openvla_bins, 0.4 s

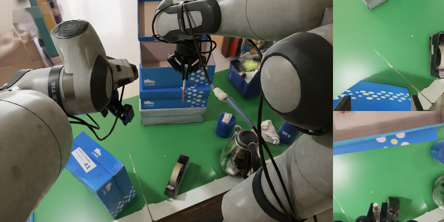R 67 -124 903, -1 65 76, 99 9 -7, 9. L -154 22 770, 7 50 87, 90 33 -27, 70. Camera 1003, 0 -63 -78

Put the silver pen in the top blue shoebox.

126 91 136 125 149 155 1 132 137 133 127 129 127 201
